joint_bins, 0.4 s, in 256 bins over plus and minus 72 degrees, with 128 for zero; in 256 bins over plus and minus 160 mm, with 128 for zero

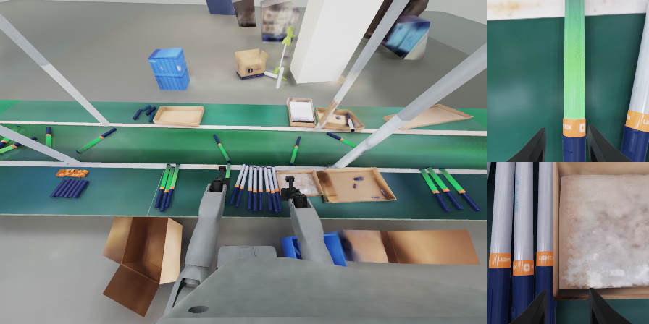R joints 17 -3 2 103 -2 -52 -3, 463 -217 108, 56 -1 -83, 2 -100 3, 32. L joints -7 2 -6 -92 5 54 -4, 529 174 89, 52 -3 -85, -5 -100 0, 32. Torso joints -125. Base. Head 0 57. Camera 158 59 914, 54 -1 -84, 0 -100 2

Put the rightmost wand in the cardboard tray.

132 130 131 125 126 126 127 90 130 132 124 134 137 127 123 90 128 128 128 128 128 128
